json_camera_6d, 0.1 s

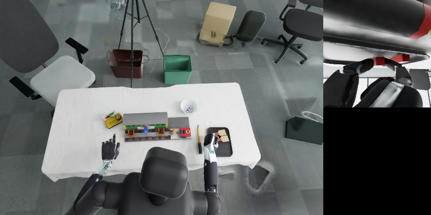R 355 221 1218, 72 1 69, -38 -83 41, 14, tips 17 22 127, 21 68 146, 6 39 86, -11 34 83, -29 33 81. L -268 184 1066, -8 -49 87, -15 -86 -50, 54, tips -35 -2 127, -36 79 145, -11 34 85, 6 36 82, 22 39 80. Camera 1197, 2 -46 -89
{"right": {"position": [0.355, 0.221, 1.218], "rotation": [-0.580, 0.562, 0.590, -0.382, -0.827, 0.413], "gripper": 0.014, "thumb": [0.017, 0.022, 0.127], "index": [0.021, 0.068, 0.146], "middle": [0.006, 0.039, 0.086], "ring": [-0.011, 0.034, 0.083], "little": [-0.029, 0.033, 0.081]}, "left": {"position": [-0.268, 0.184, 1.066], "rotation": [-0.986, 0.167, 0.006, -0.148, -0.856, -0.496], "gripper": 0.054, "thumb": [-0.035, -0.002, 0.127], "index": [-0.036, 0.079, 0.145], "middle": [-0.011, 0.034, 0.085], "ring": [0.006, 0.036, 0.082], "little": [0.022, 0.039, 0.080]}}

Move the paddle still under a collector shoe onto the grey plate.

{"right": {"position": [0.355, 0.223, 1.220], "rotation": [-0.581, 0.561, 0.589, -0.376, -0.828, 0.416], "gripper": 0.028, "thumb": [0.017, 0.020, 0.127], "index": [0.021, 0.070, 0.146], "middle": [0.006, 0.039, 0.086], "ring": [-0.011, 0.034, 0.083], "little": [-0.029, 0.033, 0.081]}, "left": {"position": [-0.268, 0.184, 1.066], "rotation": [-0.986, 0.165, 0.006, -0.146, -0.856, -0.496], "gripper": 0.060, "thumb": [-0.036, -0.002, 0.127], "index": [-0.036, 0.079, 0.145], "middle": [-0.011, 0.034, 0.085], "ring": [0.006, 0.036, 0.082], "little": [0.022, 0.039, 0.080]}}
